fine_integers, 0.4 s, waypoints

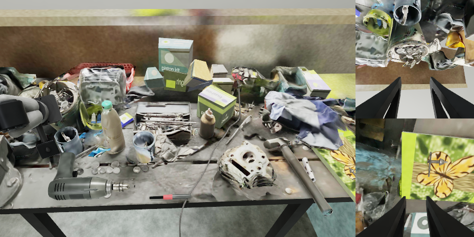R 363 -596 135, 4 -9 -100, 94 33 1, 27. L 469 379 257, 67 30 -68, -41 91 0, 39. Camera -28 38 743, 70 -3 -72, -3 -100 1
36275,-59592,13525,17679,24934,-816,2723,46877,37901,25669,-4858,22817,2085,3949

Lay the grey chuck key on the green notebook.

done
